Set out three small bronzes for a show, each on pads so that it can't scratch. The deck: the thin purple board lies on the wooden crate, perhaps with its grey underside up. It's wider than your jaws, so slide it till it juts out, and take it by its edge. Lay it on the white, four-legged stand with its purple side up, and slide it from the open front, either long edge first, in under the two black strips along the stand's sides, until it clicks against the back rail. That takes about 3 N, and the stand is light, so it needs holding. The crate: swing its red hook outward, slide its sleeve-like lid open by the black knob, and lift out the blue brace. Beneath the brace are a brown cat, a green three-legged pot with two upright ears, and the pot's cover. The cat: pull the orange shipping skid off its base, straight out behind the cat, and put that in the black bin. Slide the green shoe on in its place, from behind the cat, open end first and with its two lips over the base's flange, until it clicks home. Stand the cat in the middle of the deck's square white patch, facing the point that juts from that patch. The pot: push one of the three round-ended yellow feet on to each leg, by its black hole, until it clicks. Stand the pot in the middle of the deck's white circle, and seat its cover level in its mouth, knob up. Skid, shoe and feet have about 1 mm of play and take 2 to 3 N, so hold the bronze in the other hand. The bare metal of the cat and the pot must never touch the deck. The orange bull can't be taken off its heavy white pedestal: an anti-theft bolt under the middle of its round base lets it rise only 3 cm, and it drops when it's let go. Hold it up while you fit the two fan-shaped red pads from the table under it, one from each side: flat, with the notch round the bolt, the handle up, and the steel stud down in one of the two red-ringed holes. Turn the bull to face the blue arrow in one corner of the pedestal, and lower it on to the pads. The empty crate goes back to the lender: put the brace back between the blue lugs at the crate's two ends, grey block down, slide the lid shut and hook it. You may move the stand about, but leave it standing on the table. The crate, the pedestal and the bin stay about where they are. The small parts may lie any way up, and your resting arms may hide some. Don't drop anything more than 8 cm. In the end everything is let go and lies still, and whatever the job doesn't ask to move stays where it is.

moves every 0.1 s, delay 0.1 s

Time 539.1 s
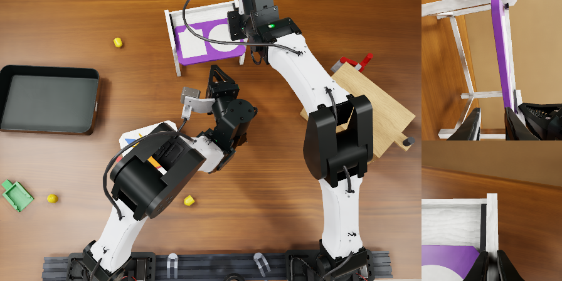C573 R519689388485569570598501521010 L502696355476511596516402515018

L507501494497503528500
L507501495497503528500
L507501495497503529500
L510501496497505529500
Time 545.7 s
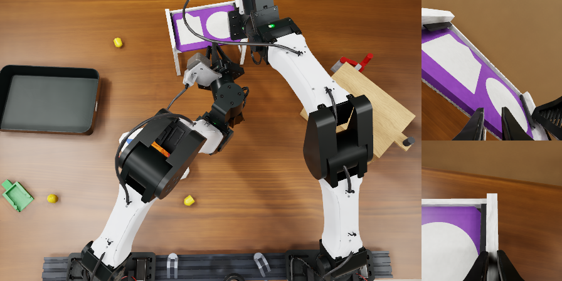C573 R519689388485569571598501519010 L501690368477498597567428514016

R498502499 L502504476
R498501499 L505500475
R498502499 L502497476
R498502499 L501498475
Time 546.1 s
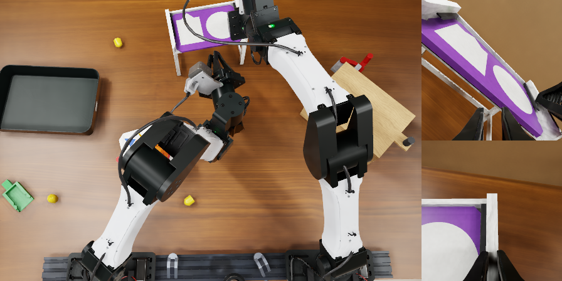C573 R519689388485569571598501520010 L503693363479499598568428514016

R498501499 L501499476
R498502499 L500497480499498502500
R498501499 L499496482499498502500
R498501499 L499495482
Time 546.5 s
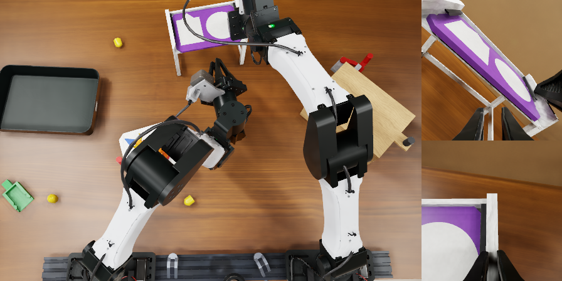C573 R519689388485569571598501520010 L504695359479499598569429514016

R498502499 L499496481
R498501499 L500497480
R499502499 L499497482
R498501499 L499496485
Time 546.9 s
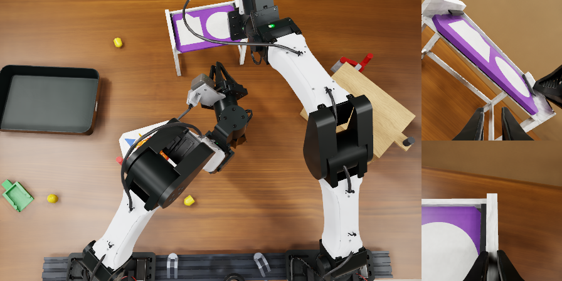C573 R519689388485569571598500520010 L504695357479499598569429514016

R498501499 L498495487
R498501499 L498495488
R498501499 L498495489
R498502499 L498495489
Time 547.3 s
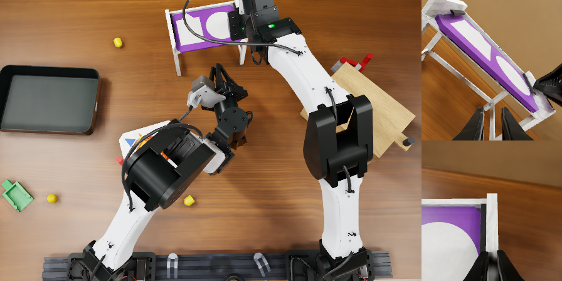C573 R519689388485569571598500520010 L504695356479499598569429515016

R498501499 L498495489
R498501499 L499495491
R498501499 L499498495
R498501499 L499500498
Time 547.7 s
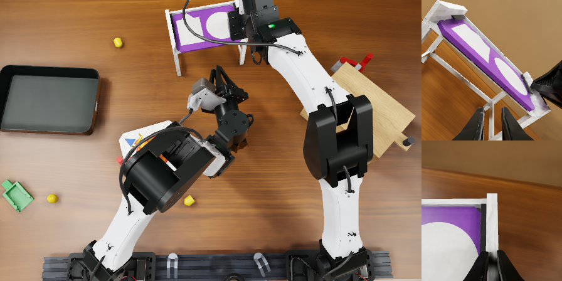C573 R519689388485569571598500520010 L504693354478499598569429515016

R499502499
R498501499
R498502499
R498501499
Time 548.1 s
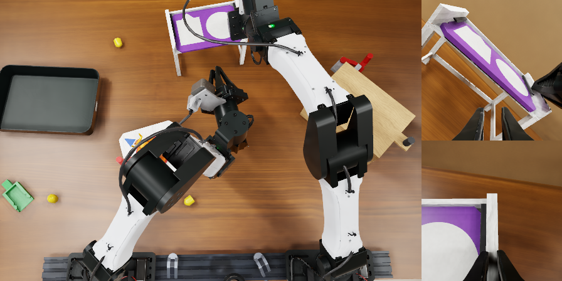C573 R519689388485569571598500520010 L503693353477499597569430516016

R499490499501498501491 L493497500498502502521
R499480499502498501491 L486493500496503504521
R499476498502498501491 L479484494493506506510
R499474498502498501491 L477477489492509507500
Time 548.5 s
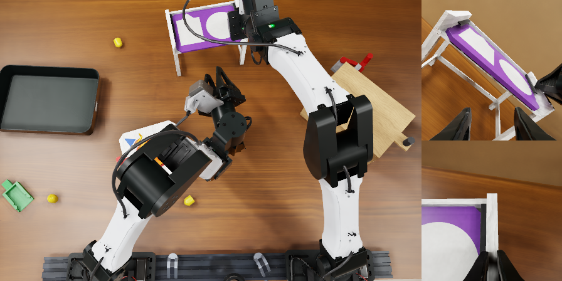C573 R519689388485570570598500520010 L501693351478502598572433518035

R499473500503499502491 L482480493495508505500
R500474497504499502491 L483482491494510505500
R501475493503499502491 L481490487490512509500
R501476491503499502491 L479488486491511508500
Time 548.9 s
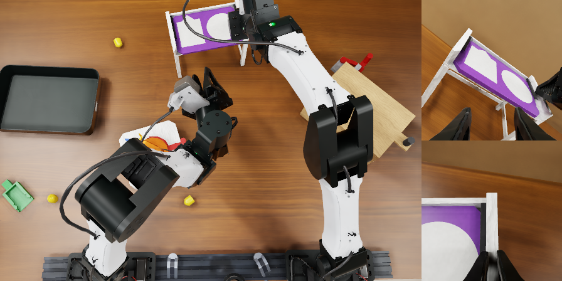C573 R520689387486571569598500520010 L494686346485510598579441518036

R503473488504499502491 L479481486492512507500
R504472485505499502491 L478485483490513509500
R503472486505499502491 L481488486491512508500
R504473484505499502491 L481486485491513508500
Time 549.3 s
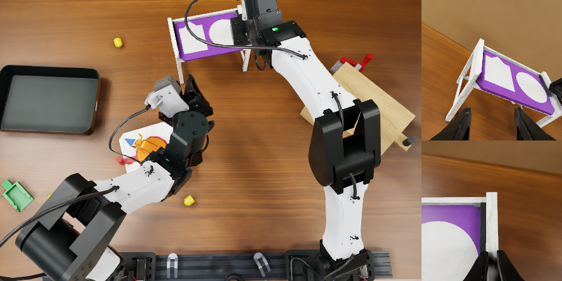C573 R521689382486573567598500521010 L484679339492520598586451517036

R505473481506499503491 L480489482489514510500
R505473482506499503491 L482490484491513508500
R505473482506499503491 L485482488494513507500
R505474482506499503491 L485482488493514508500
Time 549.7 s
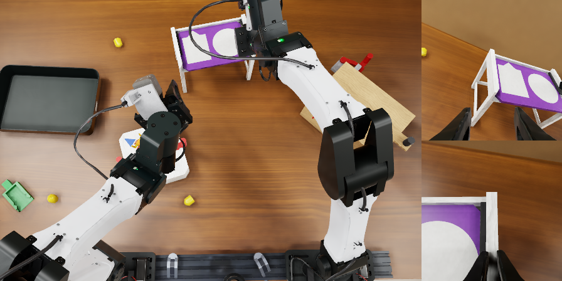C573 R524689375486574566598499521010 L476673332500530596591461512036

R506474481507499503491 L485476489494513507500
R506474481507499503491 L484471487494514507500
R506475480506499503491 L482470486494515508500
R505475484506499503491 L486474488495514507500
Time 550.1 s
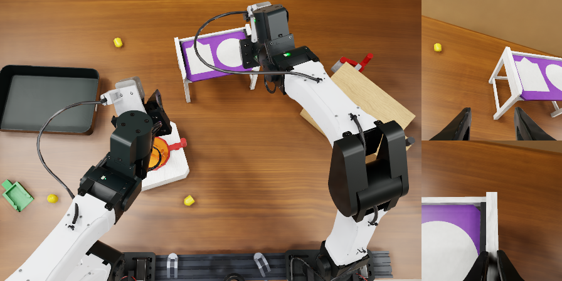C573 R526689368486573567598499521010 L467670325505542591596473507036

R504476487506499503491 L486475487495515508500
R504478488507499503491 L483478484493516510500
R503478491507500503491 L485478487495514508500
R502483493506500503491 L485476487496516508500
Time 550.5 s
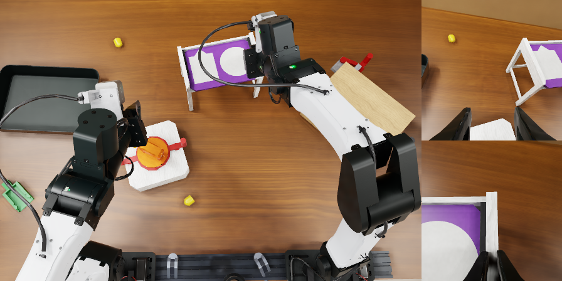C573 R528689362486573567598499521010 L458666318509553584599483500036

R501487497505500502491 L484480485494516509500
R501489497504500502491 L486482487495515508500
R500490498504500502491 L491485490497514507500
R500490499504500502491 L493491492496513506500
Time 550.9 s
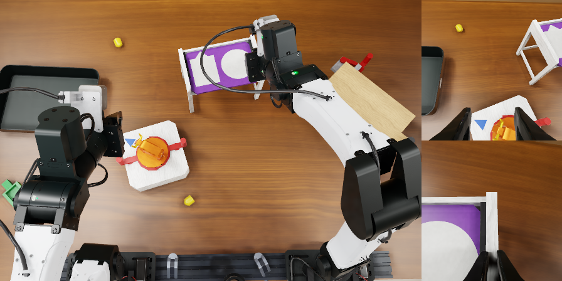C573 R529689360485572568598500521010 L451664311512562577599492491036

R500491499503499502491 L493495493496511505500
R500492500503499502491 L494494497497509504500
R500492500503500502491 L495494498498508503500
R500492500503500502491 L496495500498506502500
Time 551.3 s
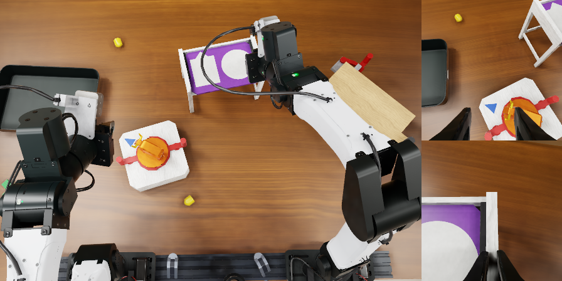C573 R529689360485571569598500521010 L448665307514568572598498482036

R500492500503500502491 L498494502499505501500
R499495501502499501491 L499494503499504500500
R499498502 L498494503
R499501503501500501491 L498494503499502499500
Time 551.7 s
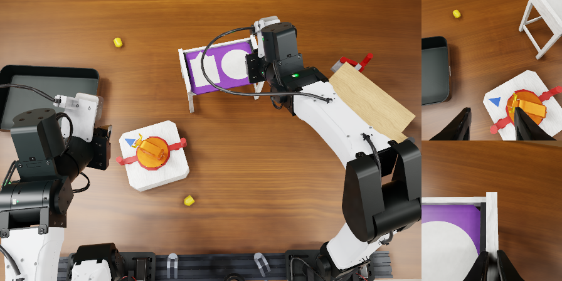C573 R529689360485571569598500521010 L447665306515570570598501478036

R498501503 L499493503
R498501503 L499492504
R499501503 L499492505
R499501503 L500493505
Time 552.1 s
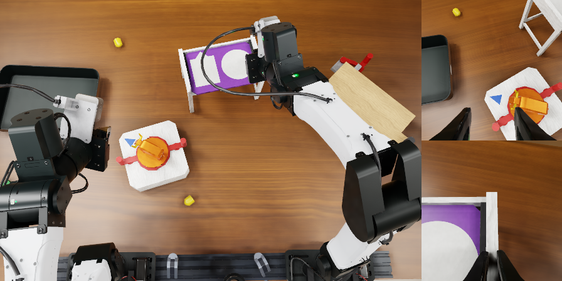C573 R529689360485571569598500521010 L446665305515571569597502477036

R499501503 L500493505
R499501503 L500493505
R499501503 L500494504
R499501503 L501498502
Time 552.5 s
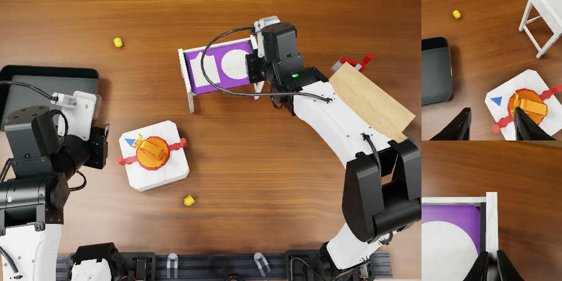C573 R529689360485571569598500521010 L446664306516570569597501477036

R499501503
R499501503
R499501503
R499501503501500501521
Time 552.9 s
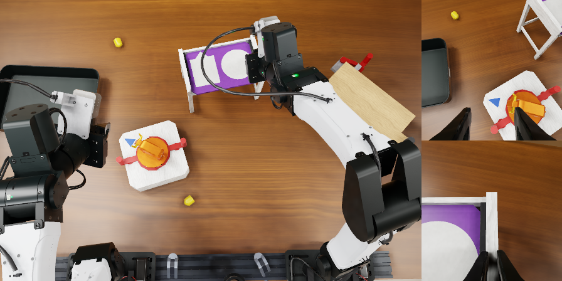C573 R529689360485571569598500521010 L446664307517570569597500476036

R499501503501500501521
R499499504501500501515
R497499502
R497499502
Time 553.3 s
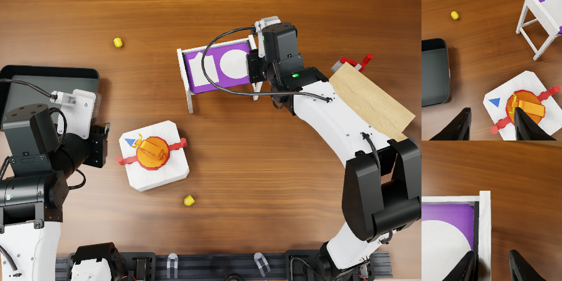C573 R529689361486571569598500521029 L446664307517570569597500476036

R497499502
R497494496
R497489490501498501500
R500481484
R503473479
R502468479
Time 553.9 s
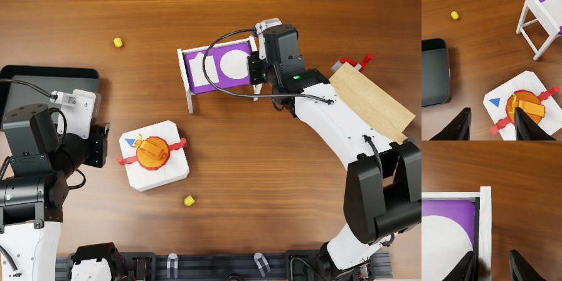C573 R530689358486572568598500521029 L446664307517570569597500476036

R501464482504500501500
R498463492507500502500
R496459500510500503500
R496461503510500503500
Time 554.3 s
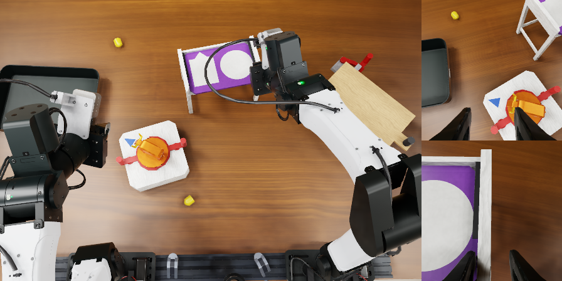C573 R531690351487577563598499522029 L446664307517570569597500476036

R496463503510500503500
R496463503510500503500
R497467503509500503500
R499476504506501502500
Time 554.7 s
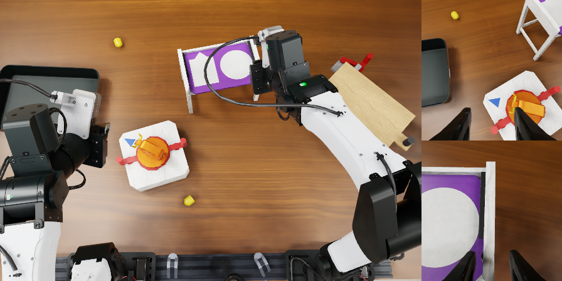C573 R530685351485574565597500522029 L446664307517570569597500476036

R499487504504501501500
R499492504
R500493504
R501494504
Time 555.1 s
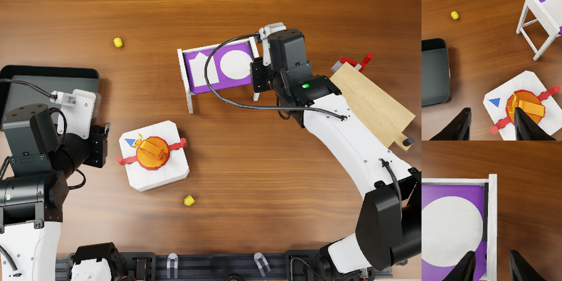C573 R530682351484572567597501522029 L446664307517570569597500476036

R500494504
R500495503
R500497502
hold
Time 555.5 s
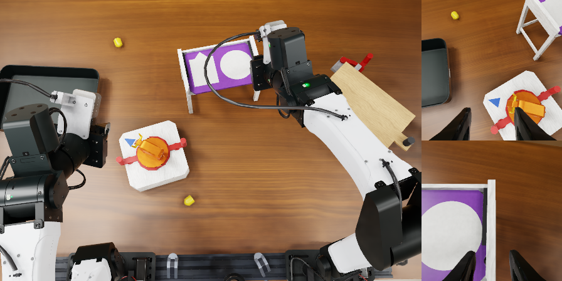C573 R530681352485571569598500522029 L446664307517570569597500476036

hold
R509491506501504501500
R519483512502508502500
R528482510501513503500
R536489506497518502500
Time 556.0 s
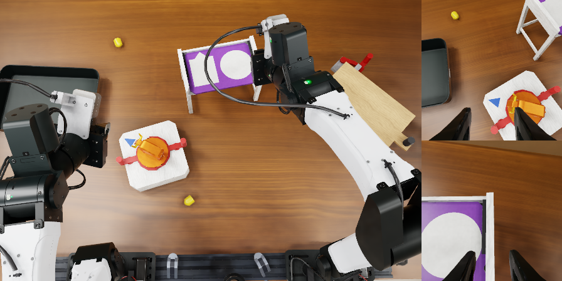C573 R531677354485569571598501519029 L446664307517570569597500476036

R541504503492522501500
R542513506490524501500
R546513507491527502500
R549515506490528502500
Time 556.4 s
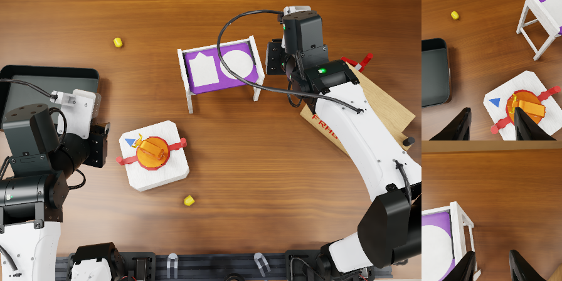C573 R542673356498572569600504498029 L446664307517570569597500476036

R550512504491529502500
R549508505493529502500
R548510505493529502500
R548513504492529502500
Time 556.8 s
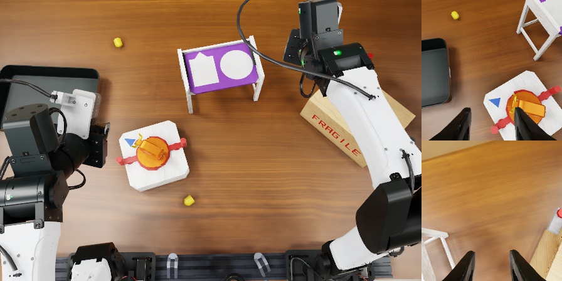C573 R555672357515577563596505471029 L446664307517570569597500477036

R548516503492529502500
R548517503493529502500
R548519502493529502500
R548520501493528502500
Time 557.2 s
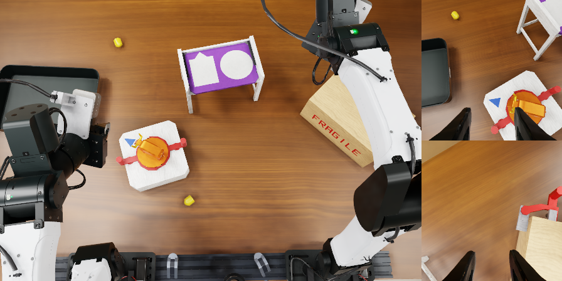C573 R568672358529580552584505445029 L446664307517570569597500477036

R548522501493528502500
R548523500493528502500
R546526500493527502500
R543527499493526501500
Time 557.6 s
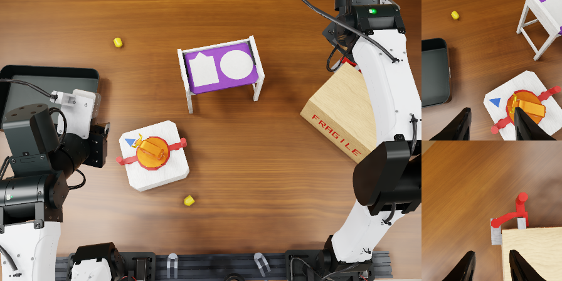C573 R582674359539584539565504425029 L446664307517570569597500477036

R531524499494519501500
R525518498496515500500
R523512497497512501500
R518519497495508501500
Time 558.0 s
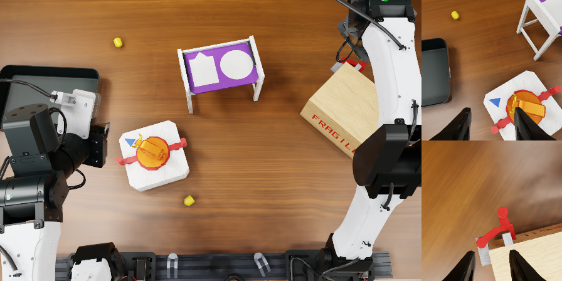C573 R590676360543585530550505414029 L446664307517570569597500477036

R513527496494504501500
R507534495492501501500
R505533495491501501500
R505534494491501501500
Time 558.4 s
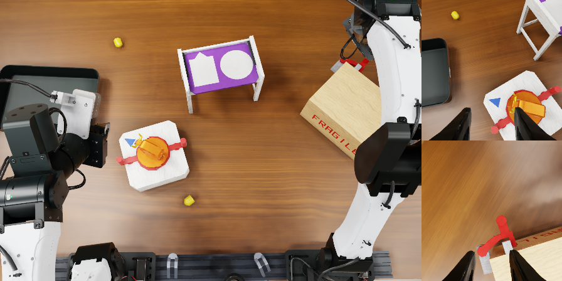C573 R592676361544585530547507412029 L446664307517570569597500477036

R505534496492501501500
R505533495492501501500
R506535494491501501500
R507537494491500501500
